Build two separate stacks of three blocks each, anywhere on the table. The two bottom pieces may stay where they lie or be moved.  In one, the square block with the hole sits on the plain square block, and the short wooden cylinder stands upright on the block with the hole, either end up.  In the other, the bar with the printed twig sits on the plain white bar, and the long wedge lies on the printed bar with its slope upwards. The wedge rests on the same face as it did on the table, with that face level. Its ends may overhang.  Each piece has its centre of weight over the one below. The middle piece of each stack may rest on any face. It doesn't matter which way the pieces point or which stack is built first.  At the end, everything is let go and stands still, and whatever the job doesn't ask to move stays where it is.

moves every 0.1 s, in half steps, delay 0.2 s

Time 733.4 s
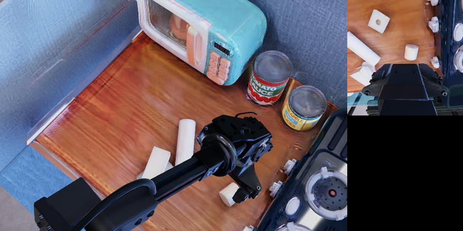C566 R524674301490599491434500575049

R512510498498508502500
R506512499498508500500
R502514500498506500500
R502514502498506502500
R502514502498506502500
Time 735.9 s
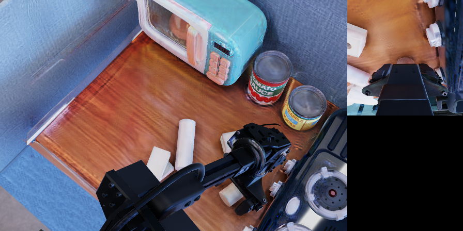C566 R526688300473594480441500581043

R496500503500498500480
R496500501500498502489
R494500501500498502489
R494500501498498502489
R501488504
R505480505
R505474507507496495490
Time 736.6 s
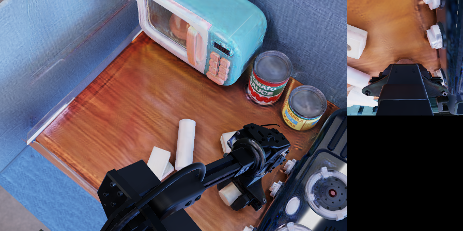C566 R526688301474594480441500581029

R503474510513494492490
R504472512524490484490
R504470512531486479490
R504468512531486479490
R504470514531486479490
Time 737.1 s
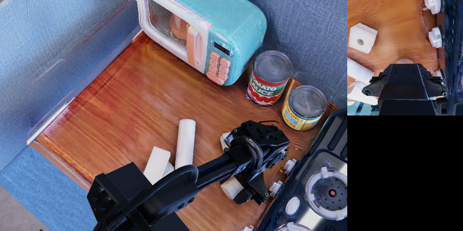C566 R527684303482598492435494576029

R502474516533486479490
R502474516534488481490
R504476514532488481490
R506478513531488479490
R506478515531488479490
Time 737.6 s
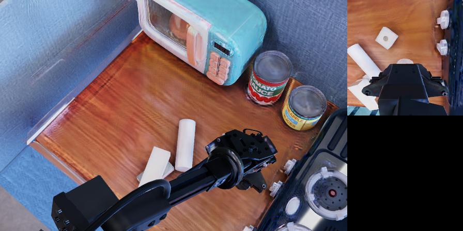C566 R527679309499597522423485562029

R504480518531488479490
R505482520531488479490
R504484518531490479490
R503486518532490481490
R503488518532488481490
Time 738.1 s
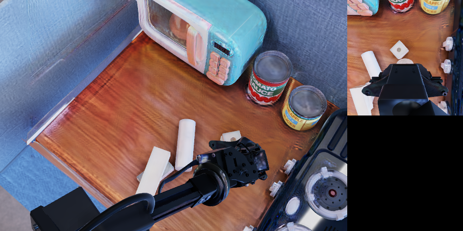C566 R527676315509587548414483548029

R505488520531488479490
R506492517532490481490
R504494518530490482490
R504498518530490484490
R499504520530486486490
